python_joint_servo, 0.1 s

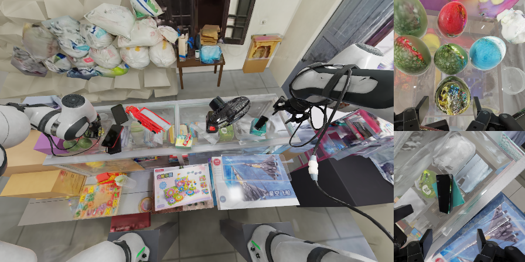R joints -13 -2 -3 -129 9 130 22, 518 -427 222, 9 9 -99, -69 -72 -13, 68. L joints 29 28 -6 -119 49 156 -114, 586 575 61, 16 37 -92, 98 4 19, 68. Camera 152 -1 767, 50 -2 -87, -5 -100 0
right.servo_j([-0.227, -0.034, -0.049, -2.255, 0.165, 2.271, 0.377])
right.gripper.move(0.068)
left.servo_j([0.514, 0.480, -0.110, -2.073, 0.850, 2.724, -1.984])
left.gripper.move(0.068)

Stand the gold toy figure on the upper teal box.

left.servo_j([0.506, 0.488, -0.104, -2.065, 0.861, 2.724, -1.995])
left.gripper.move(0.069)
